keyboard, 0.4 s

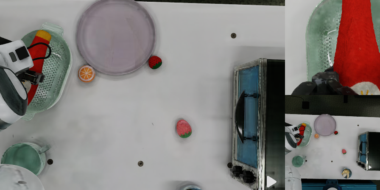R -315 921 108, 4 99 10, 94 -1 -34, 53. Camera 1061, 2 100 4, 100 -2 0

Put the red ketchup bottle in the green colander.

> d3 f50 w1 q1 x41
